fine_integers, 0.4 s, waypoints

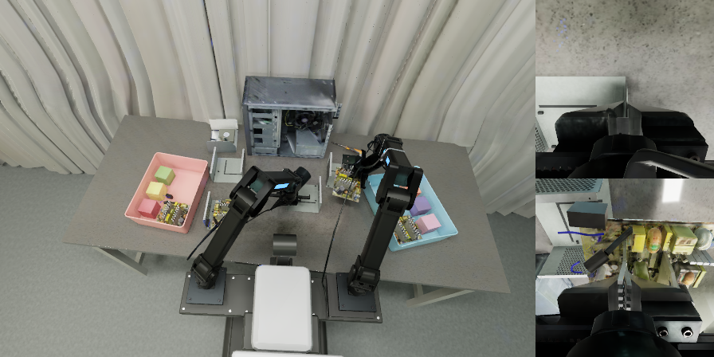R 428 -276 154, 8 41 -91, -99 16 -1, 3. L 352 -25 46, 15 0 -99, 4 100 0, 2. Camera -188 37 1146, 51 2 -86, 4 -100 0
42840,-27582,15408,-18020,21140,3821,337,35249,-2452,4625,572,29921,-28,230

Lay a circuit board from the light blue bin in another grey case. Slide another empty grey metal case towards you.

42596,-23388,14895,-19654,19496,4632,0,35350,-2362,4781,576,29551,38,3368
